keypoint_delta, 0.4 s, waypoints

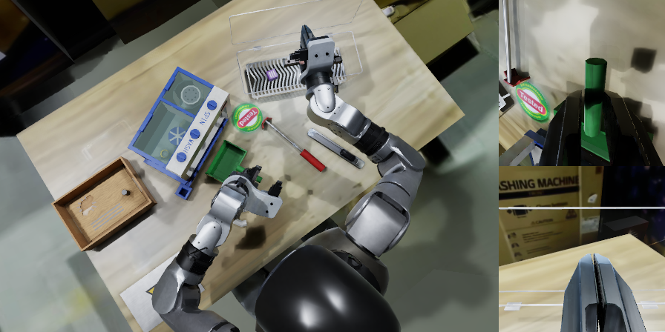R 113 680 392, -18 6 98, 98 -1 18, 0. L 4 794 105, 24 87 44, -41 50 -76, 13. Camera 835, 0 99 16, 100 0 0

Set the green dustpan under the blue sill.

R500500500500501500500501500 L495514505507494510496507490
